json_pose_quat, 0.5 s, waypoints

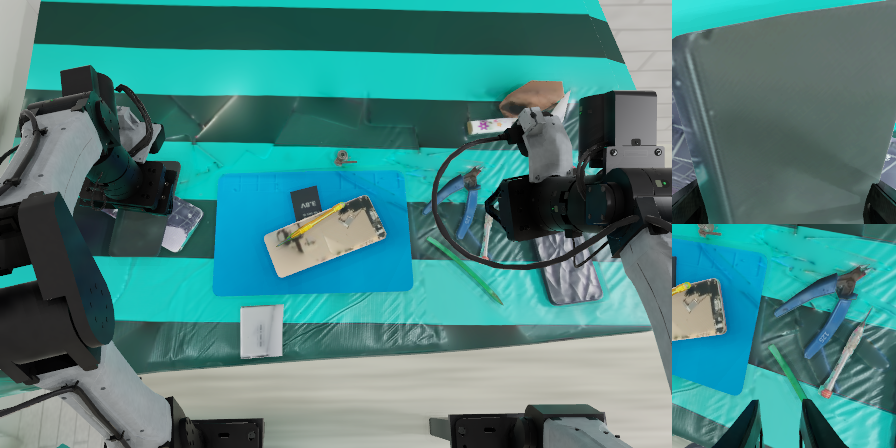R 283 -177 170, 33 33 -89, 25 -93 -26, 20. L 347 310 25, -1 1 -100, -14 -99 -1, 75. Camera 53 27 814, 31 -1 -95, -2 -100 0
{"right": {"position": [0.283, -0.177, 0.170], "rotation": [0.152, -0.966, -0.102, -0.185], "gripper": 0.020}, "left": {"position": [0.347, 0.310, 0.025], "rotation": [0.004, -0.997, 0.072, 0.007], "gripper": 0.075}}

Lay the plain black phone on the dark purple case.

{"right": {"gripper": 0.022}, "left": {"position": [0.347, 0.310, 0.027], "rotation": [0.004, -0.997, 0.071, 0.000], "gripper": 0.039}}
